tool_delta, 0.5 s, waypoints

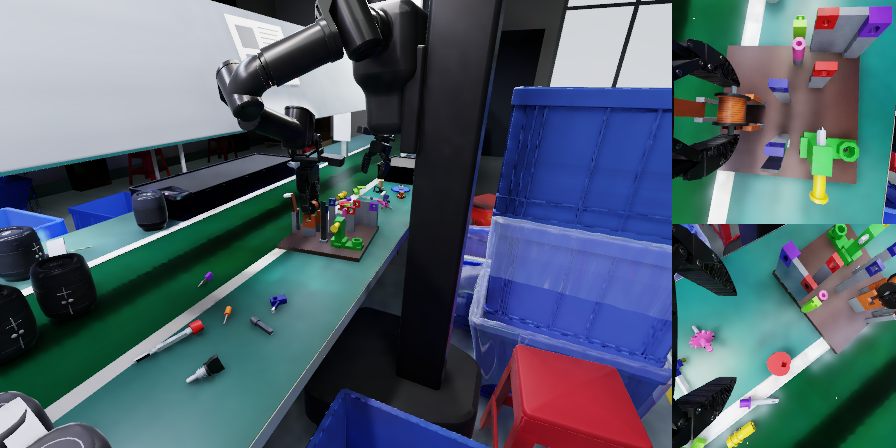R 150 377 1414, -26 95 -16, -49 0 87, 105. L -91 415 1156, 3 100 6, -29 6 -96, 68. Camera 533, 0 38 92, 100 0 0

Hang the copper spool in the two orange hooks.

R500500500500500500500 L502501507500500500459
